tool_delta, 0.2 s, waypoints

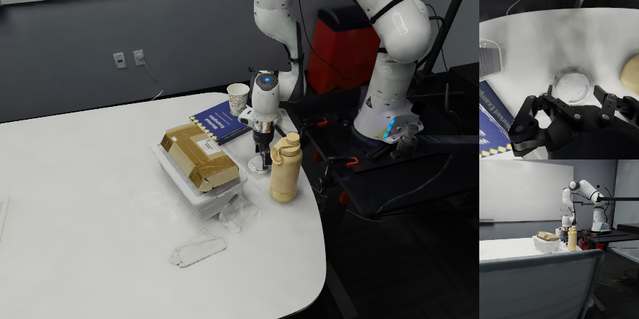R 82 909 914, 0 100 2, 25 1 -97, 86. Camera 935, 0 70 71, 100 0 0

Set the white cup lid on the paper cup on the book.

R496503511498500500458
